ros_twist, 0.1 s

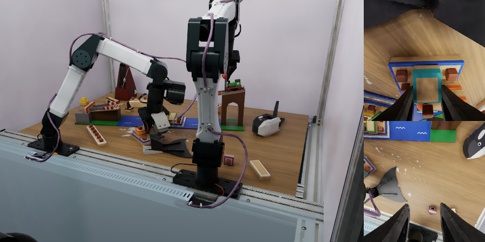R 255 -257 263, 27 12 -95, 35 -94 -2, 35. L 196 -6 49, 13 25 -96, -86 52 1, 30. Camera -722 -550 503, 85 38 -37, 41 -91 0

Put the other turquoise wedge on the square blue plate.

right_twist: {linear: {x: 0.000, y: 0.000, z: 0.000}, angular: {x: 0.00, y: 0.00, z: 0.00}}
right_gripper: {position: 0.035}
left_twist: {linear: {x: 0.007, y: 0.005, z: 0.030}, angular: {x: 0.01, y: -0.06, z: -0.01}}
left_gripper: {position: 0.019}
